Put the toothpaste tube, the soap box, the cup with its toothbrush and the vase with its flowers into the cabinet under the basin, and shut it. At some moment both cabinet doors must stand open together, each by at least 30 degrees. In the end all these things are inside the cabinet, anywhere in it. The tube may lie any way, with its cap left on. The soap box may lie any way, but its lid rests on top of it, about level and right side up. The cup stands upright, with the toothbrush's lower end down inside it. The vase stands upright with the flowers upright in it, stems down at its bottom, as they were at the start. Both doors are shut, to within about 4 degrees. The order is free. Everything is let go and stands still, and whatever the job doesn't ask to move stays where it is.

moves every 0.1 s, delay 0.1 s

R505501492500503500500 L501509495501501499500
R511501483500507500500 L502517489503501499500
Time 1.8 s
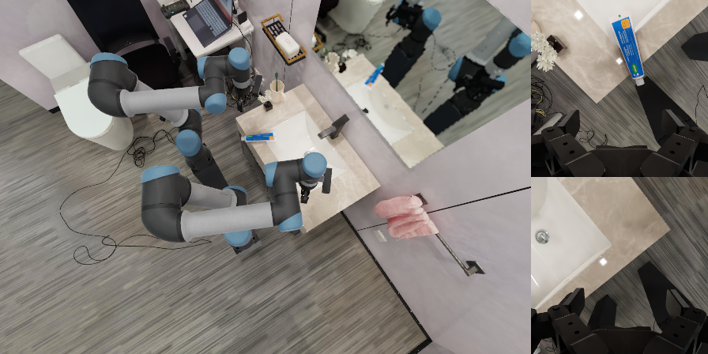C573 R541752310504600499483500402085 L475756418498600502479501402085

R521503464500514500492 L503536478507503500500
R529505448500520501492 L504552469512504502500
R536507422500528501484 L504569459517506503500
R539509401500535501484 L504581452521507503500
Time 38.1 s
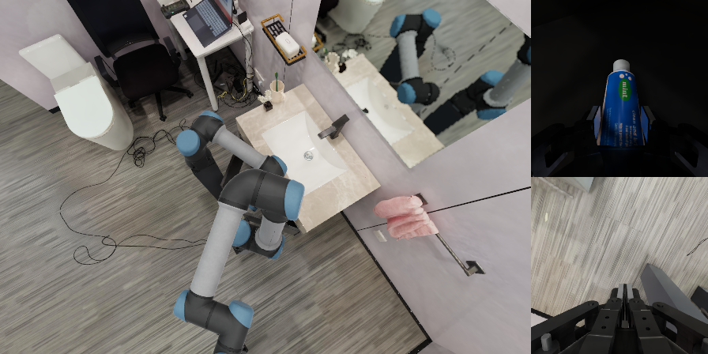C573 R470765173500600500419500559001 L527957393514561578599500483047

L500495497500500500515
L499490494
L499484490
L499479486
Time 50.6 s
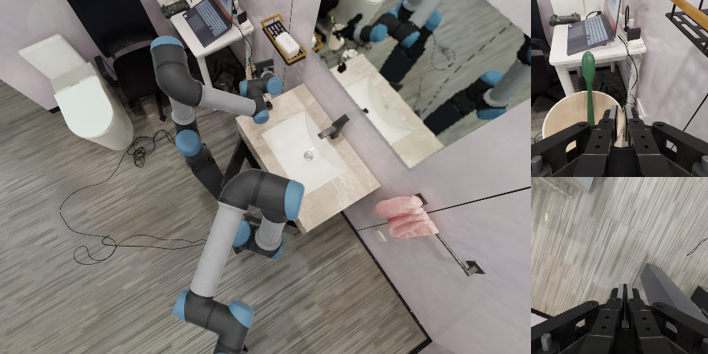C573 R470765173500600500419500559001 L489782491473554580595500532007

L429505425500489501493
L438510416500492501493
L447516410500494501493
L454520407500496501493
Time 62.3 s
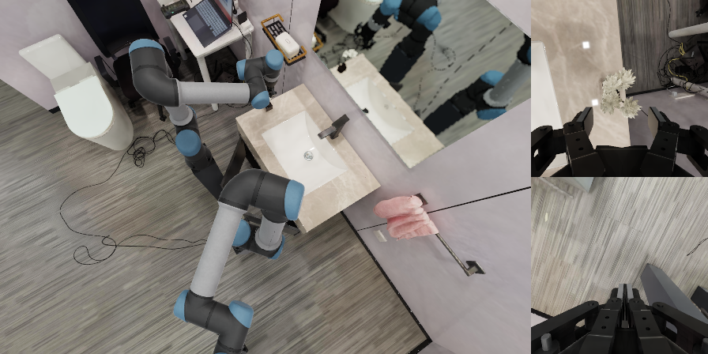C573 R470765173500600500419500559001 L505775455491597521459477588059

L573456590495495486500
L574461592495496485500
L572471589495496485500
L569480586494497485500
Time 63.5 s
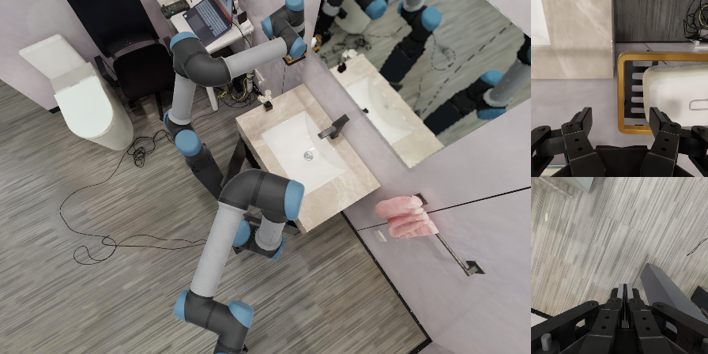C573 R470765173500600500419500559001 L545760501518598511450500587060

L502503504
L501503503
L500503502
L500503501
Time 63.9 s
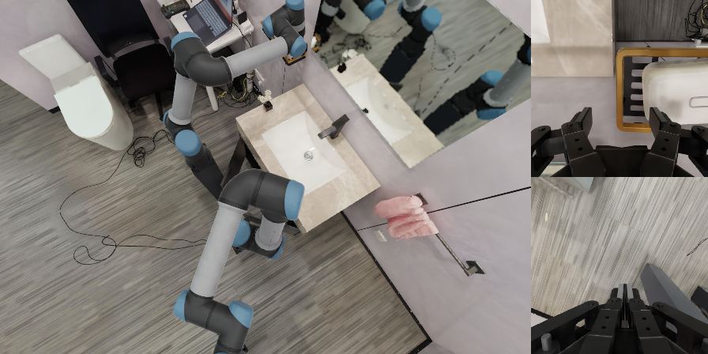C573 R470765173500600500419500559001 L546760502519598510450501586060

L499502501
hold
hold
hold
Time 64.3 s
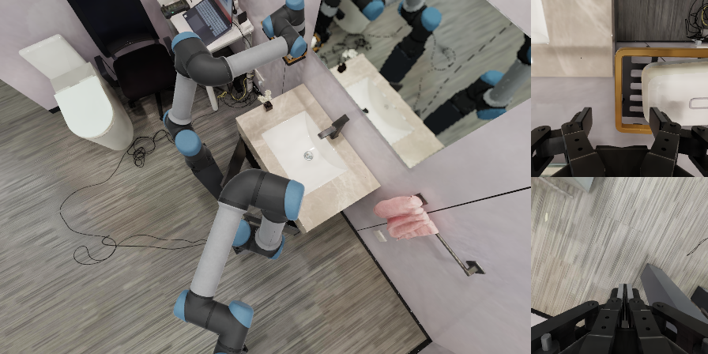C573 R470765173500600500419500559001 L545761502518598510449501586060

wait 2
L502502496505500503500
L504505493508500505500
L507509489513500508500
L509510486516501509500
L510511484518501510500
L511512483520501511500
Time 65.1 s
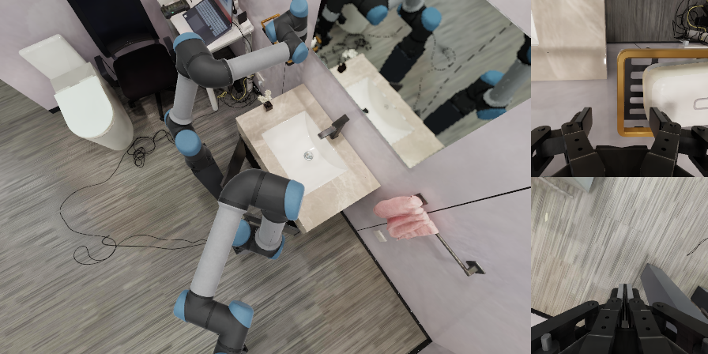C573 R470765173500600500419500559001 L547764500512597519450490586060

L511512483520500511500
L511511483520500511500
L508515488516500509500
L505518493512500507500
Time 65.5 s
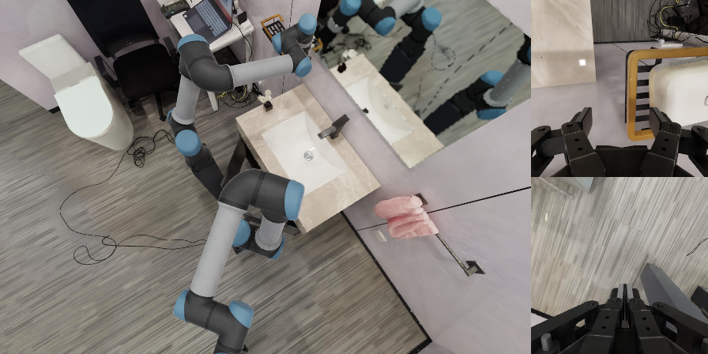C573 R470765173500600500419500559001 L549767497504594534452472583060

L501521498508500504500
L499523502505500502500
L498523504
L498521504
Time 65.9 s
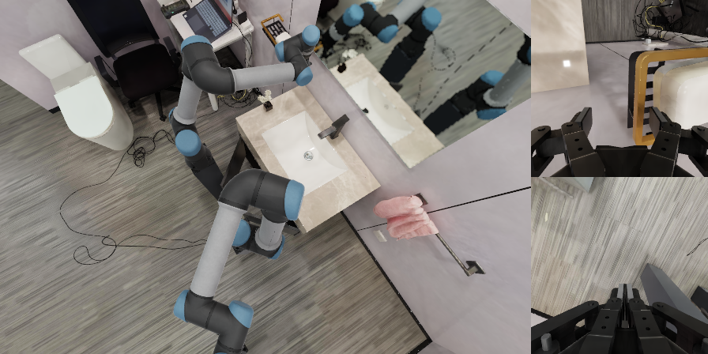C573 R470765173500600500419500559001 L549771496500591542453463580060

L498519504
L497517504
L497516505
L497515505
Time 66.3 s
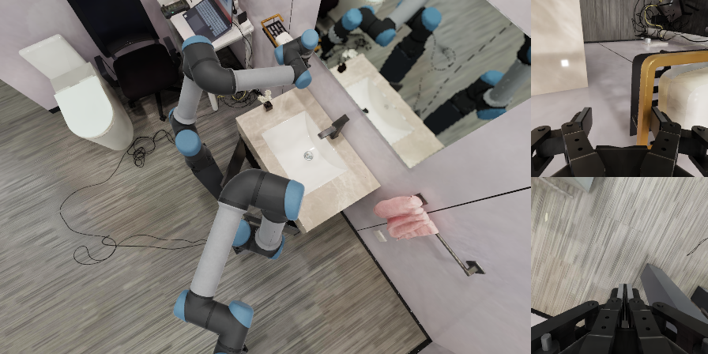C573 R470765173500600500419500559001 L549776497500591542453462580060

L497515505
L497514505
L496511505
L496508506
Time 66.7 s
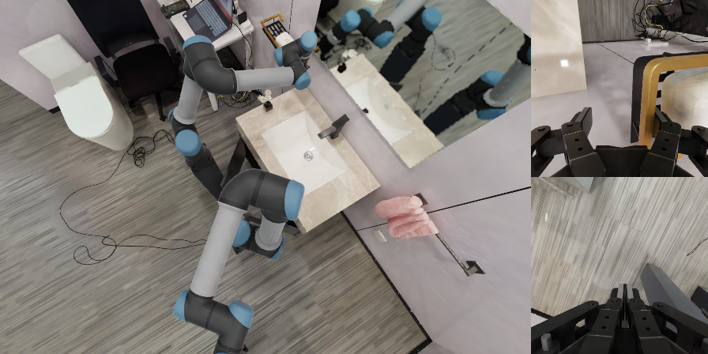C573 R470765173500600500419500559001 L548779498500591542453462580060

L495505508
L494504509
L494503510
L494502510
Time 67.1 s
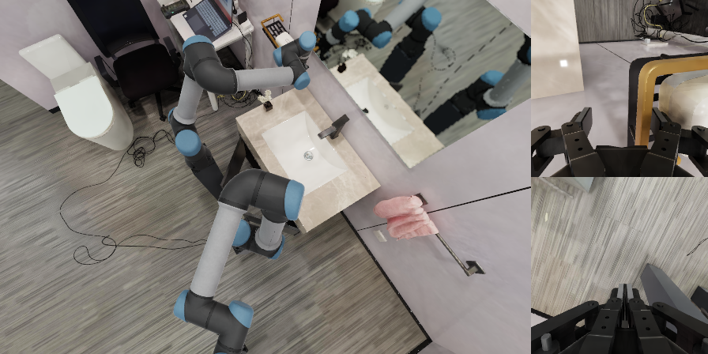C573 R470765173500600500419500559001 L547780500500590543453462580060

L494502510
L494501510
L496501508
L497501505
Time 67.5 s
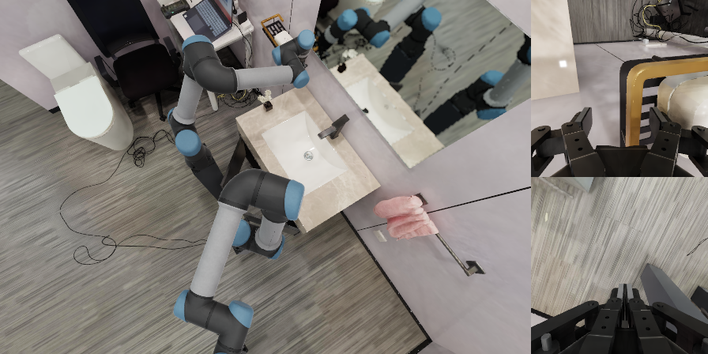C573 R470765173500600500419500559001 L546780502499591542453462580060

L500497500
L503492496
L505482493
L506472491499500499500
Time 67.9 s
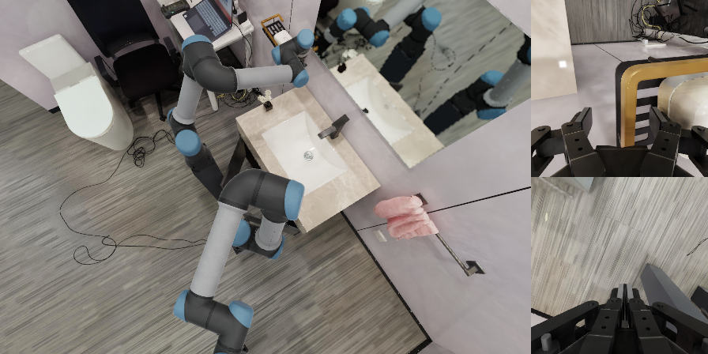C573 R470765173500600500419500559001 L545780503499591542453462580060

L506465493495501497500
L504462495490501494500
L502462498485501490500
L500463502482500488500
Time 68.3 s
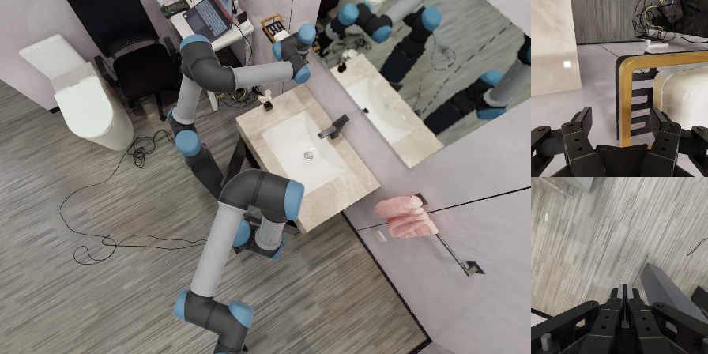C573 R470765173500600500419500559001 L546774501501592539453466582060

L498464504479500486500
L497464505478500486500
L497468505480500487500
L497473504483500489500
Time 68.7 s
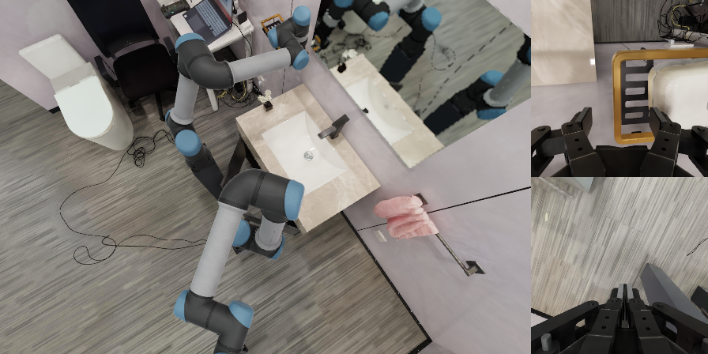C573 R470765173500600500419500559001 L546766502510597523451485586060

L498482503488500492500
L499489502493500495500
L500494501496500497500
L500497501
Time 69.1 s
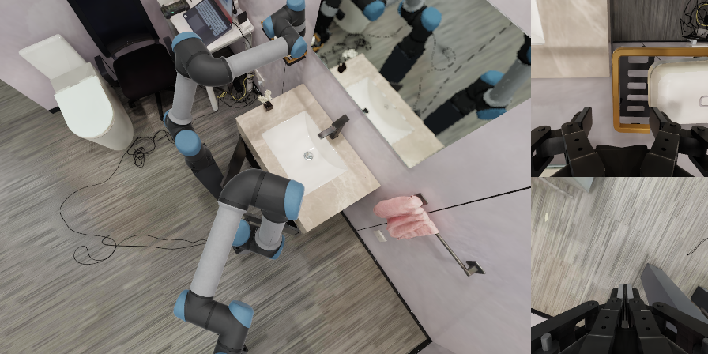C573 R470765173500600500419500559001 L545761503517598512450499587060

hold
hold
hold
hold
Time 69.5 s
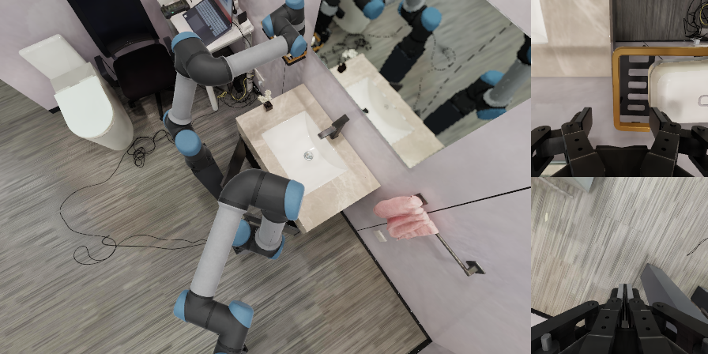C573 R470765173500600500419500559001 L545760503518598510450500587060

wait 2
R509495498499497500499 L497498504501505500500
R518491496498493500499 L494496508501510500500
R539482494495486501499 L488492517502520500491
R558474492493479502499 L482489525502529500491
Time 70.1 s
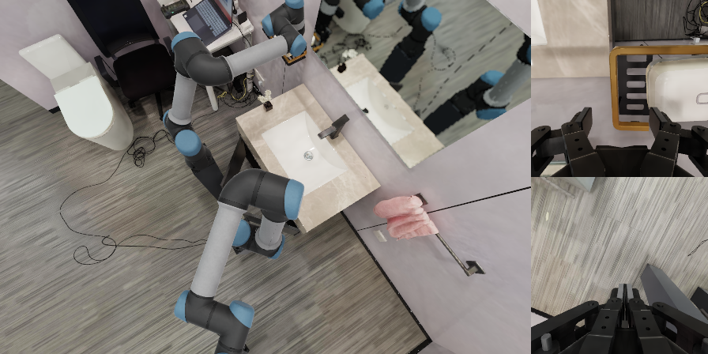C573 R472764173500600500418500557001 L545760504519598510453500588060

R585462496490470502499 L476488533503537500478
R606453499487463502499 L472487539503543500478
R632443514484455501499 L469488543504547499472
R652435527482448500499 L467490545504549498473
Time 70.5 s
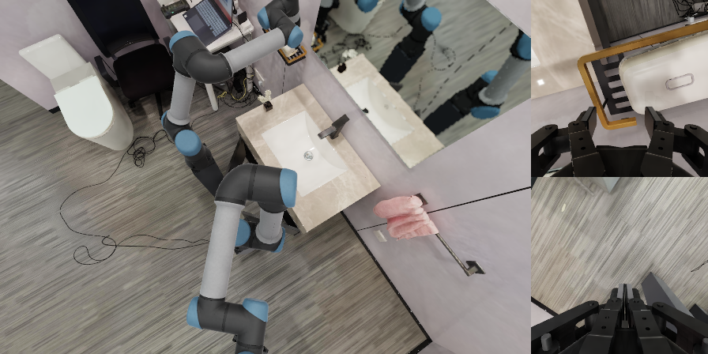C573 R489757171499600492407502538001 L540757511521598506480498598045

R666431551481443498499 L466492546505550498471
R674430572481440497499 L465494546505550497473
R673434598482438495499 L465497546505550497475
R668438618483437494499 L465500545505550496476
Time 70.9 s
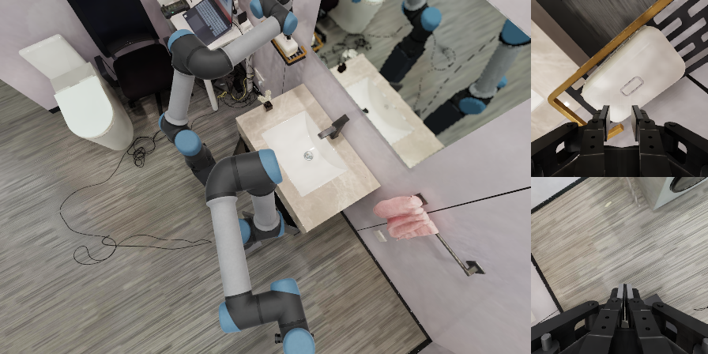C573 R528741180506597479400505493001 L532755522524597501521494598018

R655447640486437493499 L467505544505549496488
R644454655487438493499 L468508542505548495490
R626465672490438493499 L473512538505543496500
R612474684491439493499 L476514533504538496500
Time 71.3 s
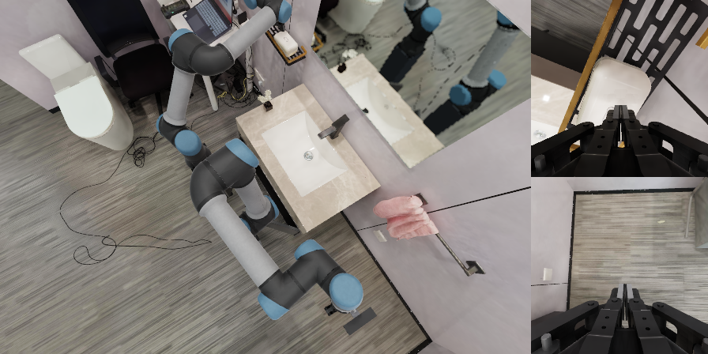C573 R567728210524594474418505443001 L524756533526596494558489581001

R591486696493440494499 L482514526503530497500
R575495704495441494499 L487512520503523497499
R554504711496442495499 L492509513502515498499
R537511715496443496499 L495506507501509499499
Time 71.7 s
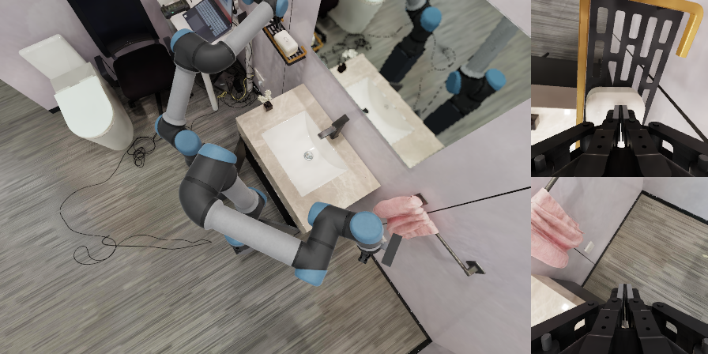C573 R593724254539591484456504410001 L520759540527596490577485562001

R517518717496444496499 L497503504501505499499
R501522718496444497499 L499502502
R483526717496445497499 L499501501
R469528715496446497499
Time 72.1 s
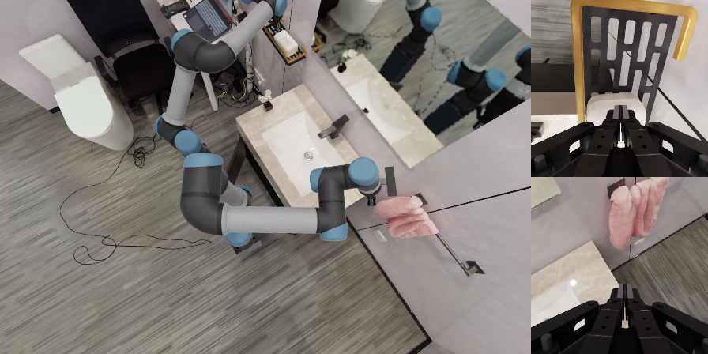C573 R601728306545589502502501400001 L519760541527596489580484557001

R454530712496446496499
R442531710496447496499
R431531707496447495499
R423531704495448494499
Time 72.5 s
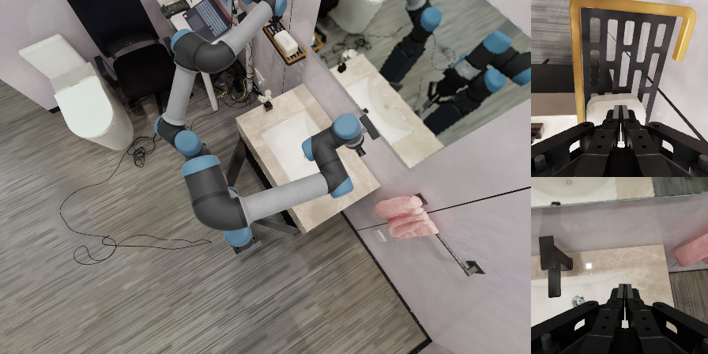C573 R593735357543589519545497411001 L519760541527596489581484557001

R418530702495448491499
R415529701495448489499
R418528701495448486499
R421527701495449484499
